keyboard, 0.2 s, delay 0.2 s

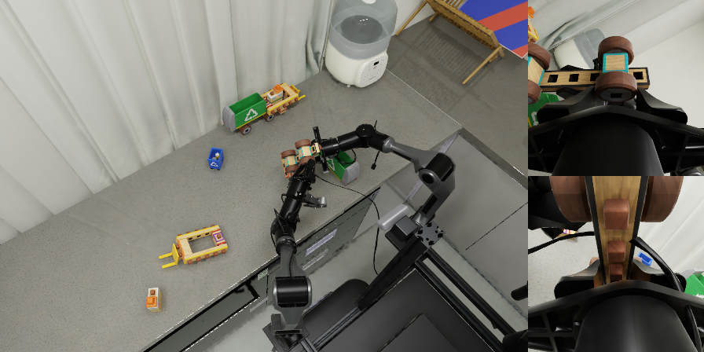R 137 1070 736, -95 28 -11, -22 -40 89, 31. L 143 1012 665, 38 -17 91, 35 -88 -31, 51. Camera 1302, 0 85 52, 100 0 0

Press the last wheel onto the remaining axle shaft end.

R> a1 r2 w4 e1 x31 L> d2 f2 s1 e1 x41
